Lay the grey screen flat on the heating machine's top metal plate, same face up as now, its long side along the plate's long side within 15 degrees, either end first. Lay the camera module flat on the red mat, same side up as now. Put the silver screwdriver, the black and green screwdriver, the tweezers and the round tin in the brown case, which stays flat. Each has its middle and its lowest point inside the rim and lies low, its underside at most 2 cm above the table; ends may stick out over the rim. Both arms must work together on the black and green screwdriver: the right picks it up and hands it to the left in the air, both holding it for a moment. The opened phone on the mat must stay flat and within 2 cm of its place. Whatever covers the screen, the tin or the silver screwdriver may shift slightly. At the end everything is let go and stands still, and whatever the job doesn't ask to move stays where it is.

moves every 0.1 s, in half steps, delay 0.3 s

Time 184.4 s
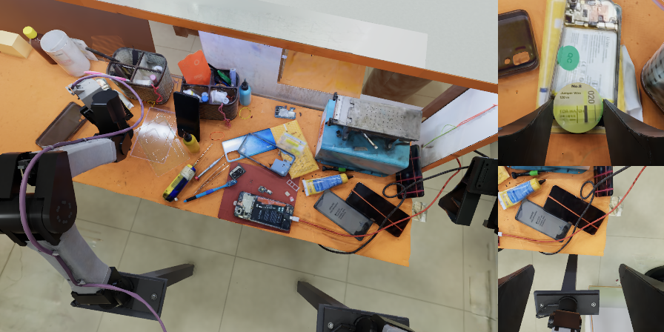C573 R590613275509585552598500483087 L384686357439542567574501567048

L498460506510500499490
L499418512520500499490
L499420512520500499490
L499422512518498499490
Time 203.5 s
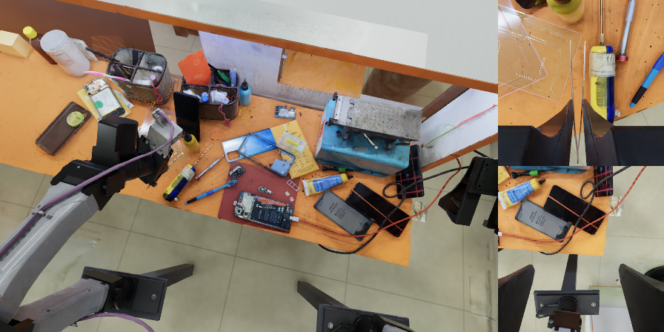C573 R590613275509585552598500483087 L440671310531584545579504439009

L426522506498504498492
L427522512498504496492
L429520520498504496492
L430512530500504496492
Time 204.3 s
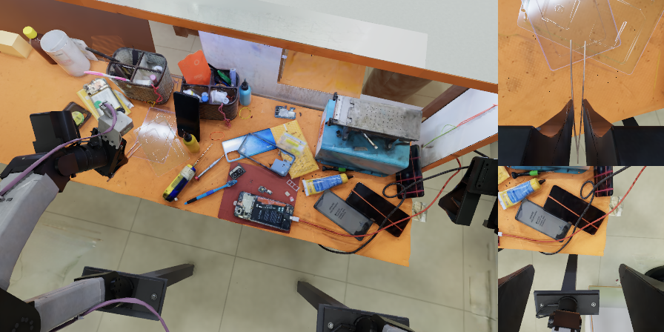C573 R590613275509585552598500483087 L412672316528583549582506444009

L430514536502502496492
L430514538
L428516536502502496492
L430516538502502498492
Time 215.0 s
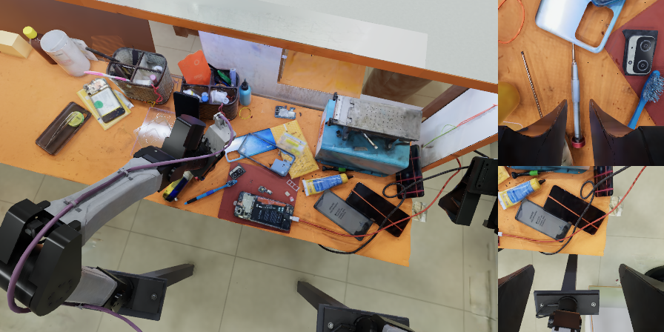C573 R590613275509585552598500483087 L470688316539585535567500426022

L507482514508496500500
L505486512506496500500
L500490506
L502492504
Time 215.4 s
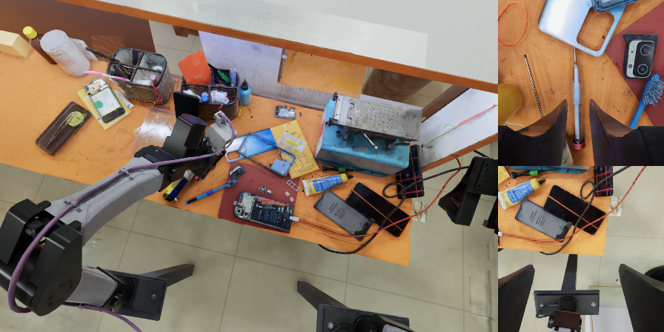C573 R590613275509585552598500483087 L471687317539585537568501427022

L502492502
L502494500
L502494500
L502494500
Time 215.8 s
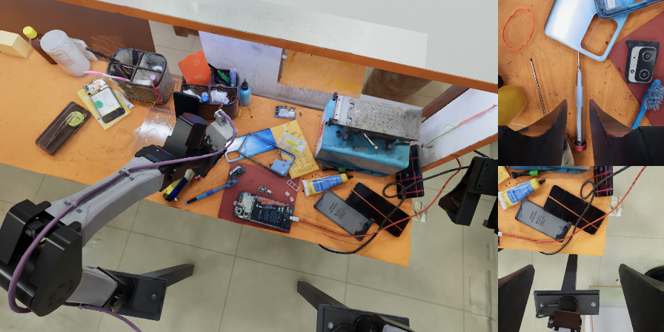C573 R590613275509585552598500483087 L471686318538584539569502428022

L502494500
L500494500
L500496500
L500496500
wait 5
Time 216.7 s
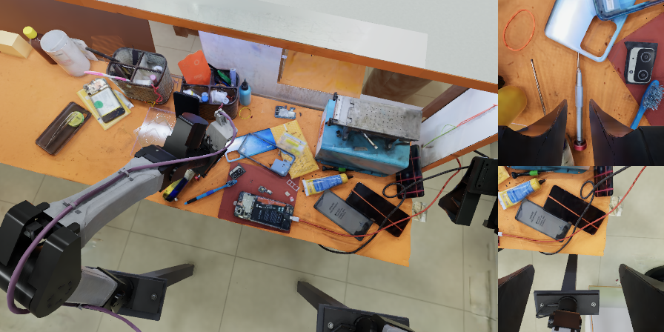C573 R590613275509585552598500483087 L471686318538584539569502428022

L498510498498500502500
L496522496496498504500
L494536494492500504500
L493550488488500507500
L491558485485500509500
L489562485485500509500
L491548487488500507500
L493538488490500507500
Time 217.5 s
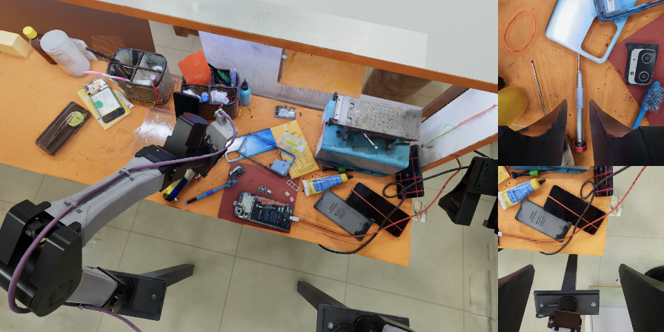C573 R590613275509585552598500483087 L471687318538584539569502428022

L493534490492500504478
L493534490492500504478
L493534488490500505492
L493534488490500507500
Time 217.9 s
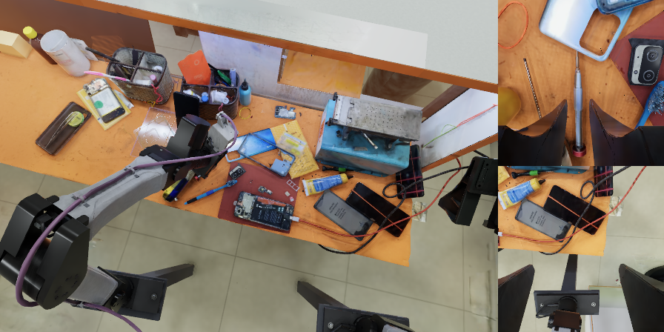C573 R590613275509585552598500483087 L471690317536586537569502428015

L493532488492500506500
L491530487492500504500
L491530485490500505500
L491530485490500505500
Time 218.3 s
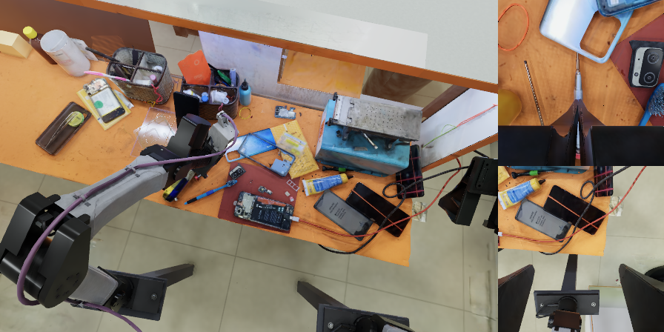C573 R590613275509585552598500483087 L471690318536585537569502428000

L486524475492500504500
L482520467492500504500
L482520465492500504500
L482520467492500504500
L480478463498500502500
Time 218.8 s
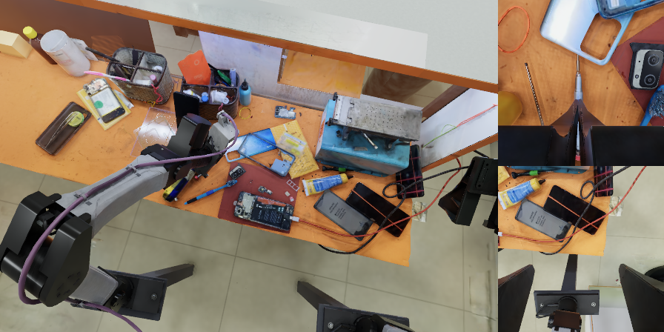C573 R590613275509585552598500483087 L471690318537585537569502428000

L478434459504500498500
L484402469500500500500
L498376494498500500500
L511398515
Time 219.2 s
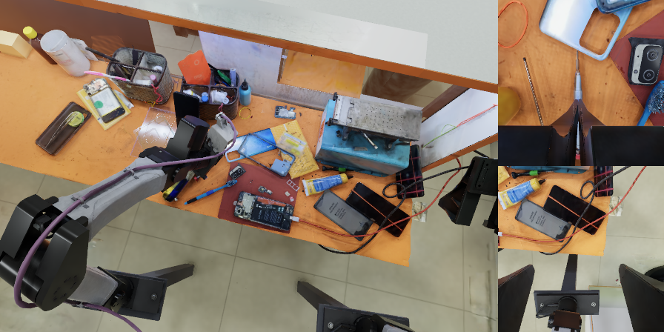C573 R590613275509585552598500483087 L470690315536586536569501428000

L516426525514500493500
L509454511512500493500
L504462506510500495500
L504462506510500495500
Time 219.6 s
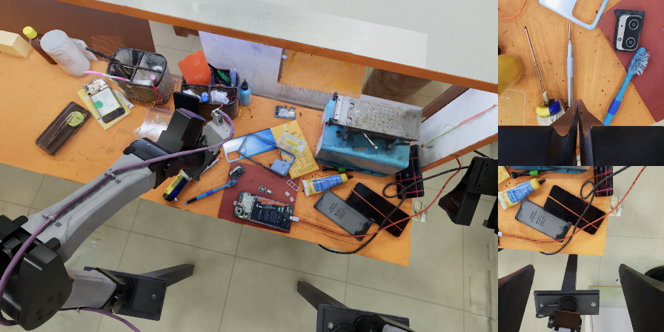C573 R590613275509585552598500483087 L468679312533589531569499428000

L504462506510500495500
L504466506508500496500
L504474506506500496500
L502486504
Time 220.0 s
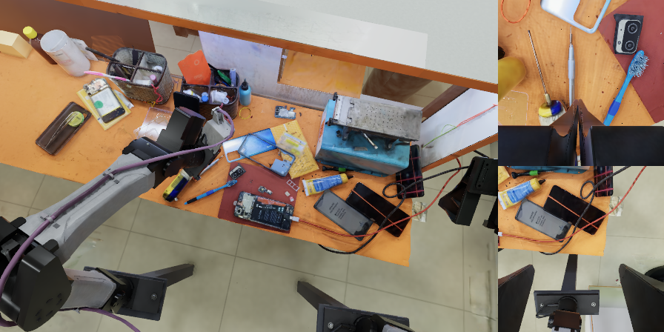C573 R590613275509585552598500483087 L468678312533589532569500428000

L502494502
hold
hold
hold
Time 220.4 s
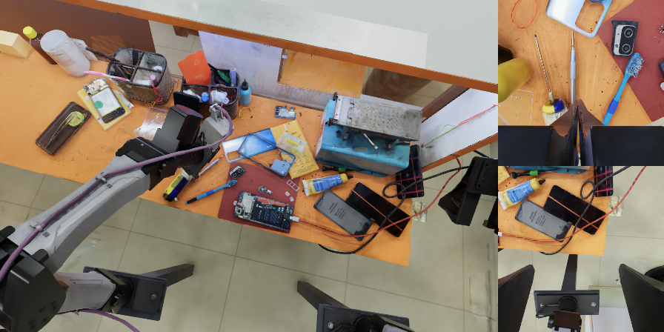C573 R590613275509585552598500483087 L468674313535587534569501428000

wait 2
L503516518508500496521
L508528532516502493521
L504540528514504493516
L488566501498504502505
L485572491490504507500
L485574487488504507500
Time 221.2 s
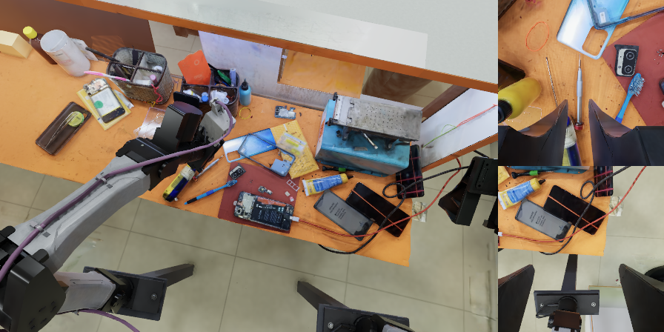C573 R590613275509585552598500483087 L472672319540581543569504428021

L485572487488504507500
L485566487488504507500
L485564487488504507500
L485564487488504507500
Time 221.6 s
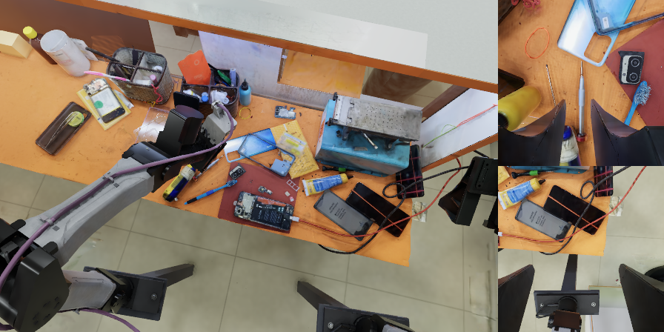C573 R590613275509585552598500483087 L472676320540580544569505428025

L485564487488504507500
L483560487488504507500
L483554485488504505500
L483548485490502505500
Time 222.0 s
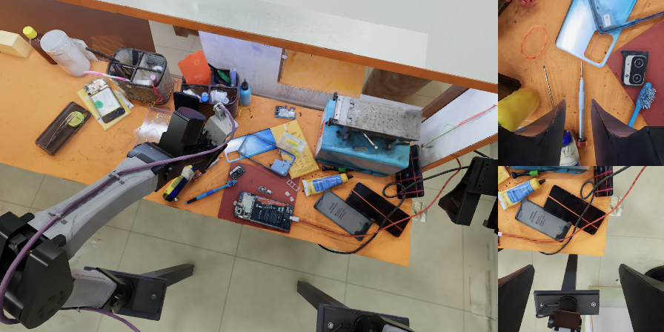C573 R590613275509585552598500483087 L472679320540581543568505427025

L485546485490502505500
L485546485490502505500
L485544485490502505500
L487538487492502502500
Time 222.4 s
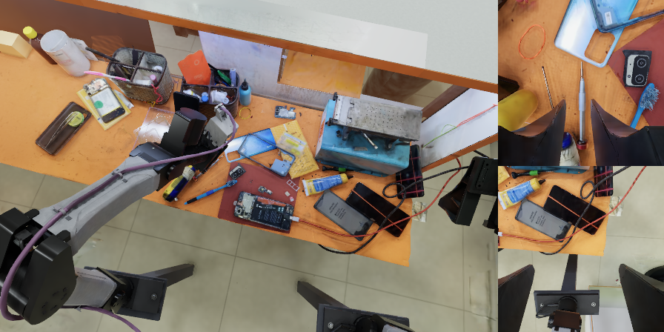C573 R590613275509585552598500483087 L472680320539582542568505427025

L494520492
L500506498
L500502500
hold
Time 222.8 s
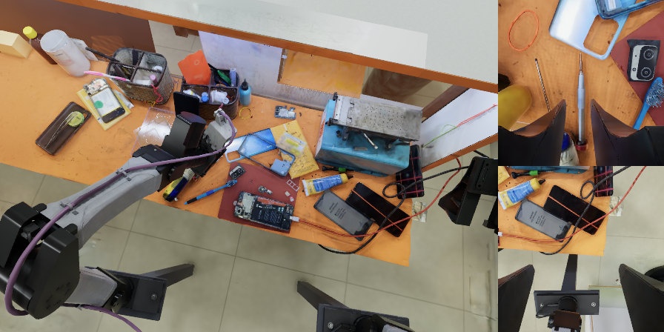C573 R590613275509585552598500483087 L470685318538584539568504427025

hold
hold
hold
L500510500496500502500
